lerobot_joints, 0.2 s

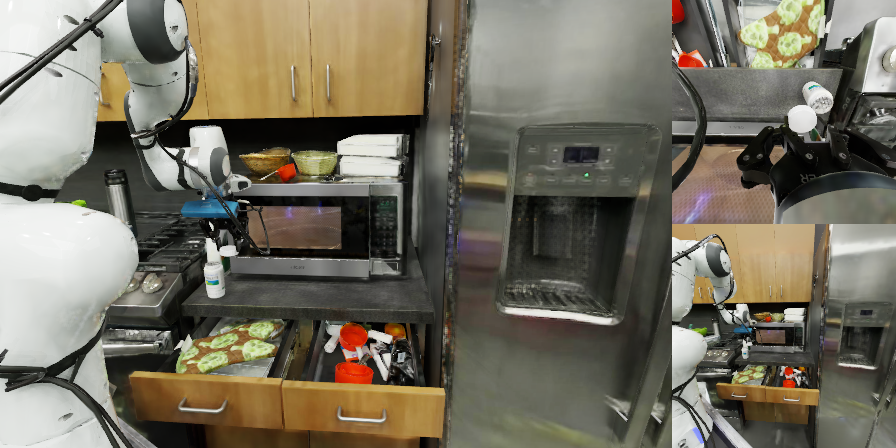R joints 19 20 11 -119 -9 151 10, 557 315 146, 17 10 -98, -44 90 1, 51. Camera -137 -482 498, 81 51 -27, 52 -85 -2
{"j1.pos": 18.8, "j2.pos": 20.4, "j3.pos": 10.8, "j4.pos": -118.6, "j5.pos": -8.6, "j6.pos": 151.0, "j7.pos": 9.5, "grip.pos": 59}

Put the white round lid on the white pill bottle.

{"j1.pos": 20.9, "j2.pos": 18.4, "j3.pos": 10.6, "j4.pos": -120.9, "j5.pos": -10.2, "j6.pos": 151.5, "j7.pos": 12.9, "grip.pos": 12}
